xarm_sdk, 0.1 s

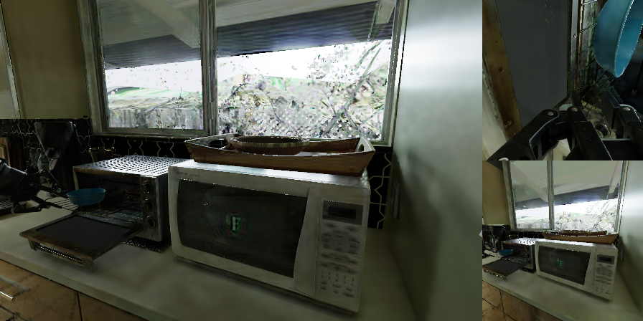R 363 213 193, 76 -16 -63, 65 6 76, 28. Camera 39 -599 447, 86 48 -19, 49 -87 0
arm.set_servo_cartesian([363.4, 213.2, 192.9, 129.9, 8.7, 85.0])
arm.set_gripper_position(268)

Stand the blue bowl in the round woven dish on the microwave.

arm.set_servo_cartesian([374.5, 234.3, 226.1, 147.4, 5.5, 93.2])
arm.set_gripper_position(314)
